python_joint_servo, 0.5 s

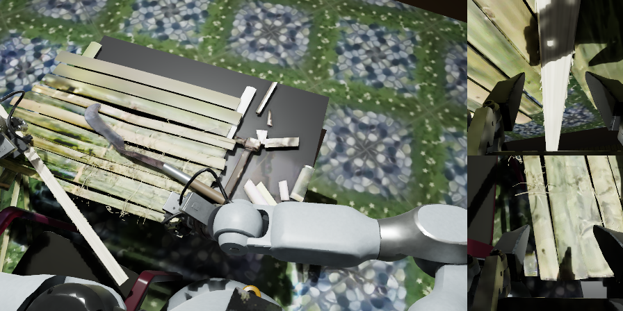R joints 8 83 -76 108 82 -37 23, 235 275 51, 4 64 -77, 100 -6 0, 61. L joints 151 -12 -94 -76 46 -31 37, 263 817 24, 18 38 -91, -90 43 0, 59. Camera 109 46 914, 36 15 -92, 39 -92 0
right.servo_j([0.148, 1.444, -1.319, 1.887, 1.430, -0.654, 0.401])
right.gripper.move(0.061)
left.servo_j([2.635, -0.212, -1.637, -1.326, 0.803, -0.535, 0.637])
left.gripper.move(0.059)

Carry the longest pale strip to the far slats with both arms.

right.gripper.move(0.060)
left.servo_j([2.642, -0.192, -1.599, -1.307, 0.799, -0.505, 0.602])
left.gripper.move(0.058)
